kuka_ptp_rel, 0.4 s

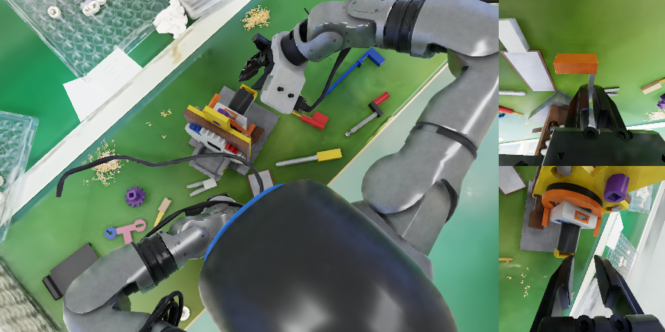R joints -60 -90 71 -6 9 -26 29, 276 -166 165, 33 52 -79, 72 40 57, 25. L joints -74 36 -100 -24 55 -11 -64, 173 7 41, 23 -12 -97, 49 87 1, 5. Camera 91 14 765, 14 -13 -98, -69 -72 0

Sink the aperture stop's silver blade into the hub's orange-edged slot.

R: PTP_REL {A1 0.42, A2 -0.71, A3 -0.02, A4 -1.24, A5 -0.45, A6 0.20, A7 -1.39}
R: GRIP(23.6)
L: PTP_REL {A1 -0.48, A2 0.12, A3 0.46, A4 -0.57, A5 -0.76, A6 -0.09, A7 -0.54}
L: GRIP(0.0)
